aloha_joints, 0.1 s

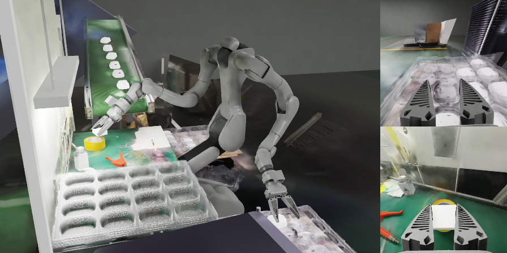R joints -65 3 1 -101 -27 -62 36, 732 -172 361, 78 23 -58, 28 -96 -1, 77. L joints 140 -4 -16 -102 -44 -24 45, 1 628 132, 8 86 -50, 100 -9 0, 95. Camera 883 1744 1064, -33 -88 -34, -94 35 0
[2.451, -0.073, -0.286, -1.776, -0.775, -0.425, 0.786, 0.79, -1.132, 0.060, 0.023, -1.763, -0.468, -1.089, 0.621, 0.64]

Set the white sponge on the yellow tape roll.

[2.451, -0.073, -0.286, -1.776, -0.775, -0.425, 0.786, 0.80, -1.117, 0.072, 0.030, -1.715, -0.464, -1.049, 0.601, 0.61]
